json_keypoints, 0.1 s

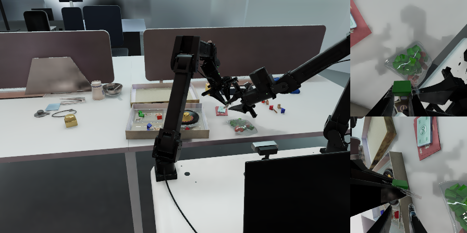R 270 0 95, 59 57 -58, -29 -52 -80, 24. L 304 -1 96, -35 -46 -82, -47 -67 57, 21. Camera -619 366 559, 87 -13 -48, -15 -99 0
{"right": {"points": [200.2, -68.2, 164.4, 276.8, 11.3, 112.4, 264.2, -11.5, 77.3]}, "left": {"points": [345.5, 53.5, 194.3, 294.4, -14.8, 107.4, 313.4, 12.6, 84.3]}}

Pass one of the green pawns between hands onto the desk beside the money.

{"right": {"points": [205.6, -62.0, 161.0, 281.7, 19.1, 110.8, 269.5, -3.9, 74.8]}, "left": {"points": [345.3, 53.6, 194.3, 297.4, -10.6, 103.8, 310.4, 8.3, 87.9]}}
